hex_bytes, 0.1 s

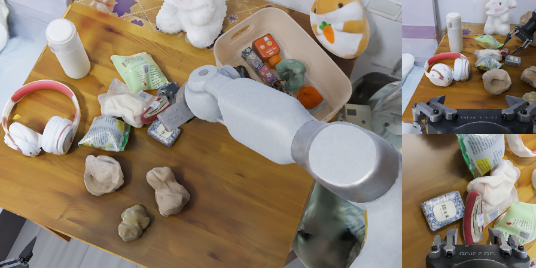R -84 1122 488, -36 88 31, -52 -47 71, 53. L -355 968 173, 24 58 78, 96 0 -29, 102. Camera 1156, 0 94 35, 100 0 0

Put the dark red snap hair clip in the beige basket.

8007F88087FF8087E6DE8800800800800800800000
